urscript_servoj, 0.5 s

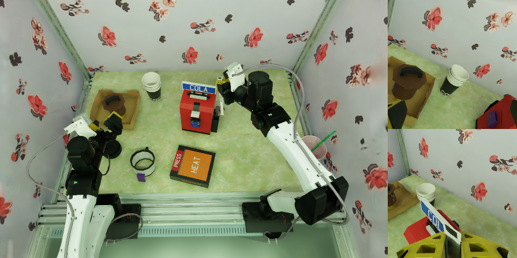R joints 22 74 72 -15 -12 -8, 378 -109 370, 78 56 -27, 60 -80 8, 8. L joints 1 29 33 -10 3 -32, 271 297 305, 99 -4 -12, 3 -85 52, 93. Camera -158 -15 985, 49 0 -87, -1 -100 -1
servoj([0.3833, 1.2829, 1.2633, -0.2592, -0.2175, -0.1471]) # right
rq_move(233) # right
servoj([0.0104, 0.4978, 0.5699, -0.1790, 0.0494, -0.5529]) # left
rq_move(0) # left

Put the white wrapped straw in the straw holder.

servoj([0.2670, 1.1158, 1.2246, -0.4370, -0.0007, -0.0711]) # right
rq_move(243) # right
